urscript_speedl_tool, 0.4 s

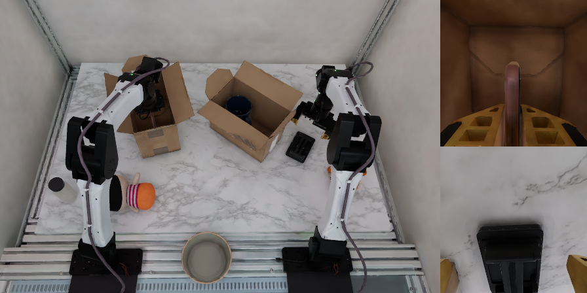R 338 916 589, -4 100 -5, 85 1 -53, 90. L -219 879 643, -12 92 38, 96 0 28, 9. Camera 973, 2 87 49, 100 -3 0

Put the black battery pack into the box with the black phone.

speedl(in_tool([-0.001, 0.001, 0.000, 0.00, 0.00, 0.00]), a=5) # right
rq_move(5) # right
speedl(in_tool([-0.011, -0.001, 0.027, 0.00, -0.01, 0.00]), a=5) # left
rq_move(255) # left
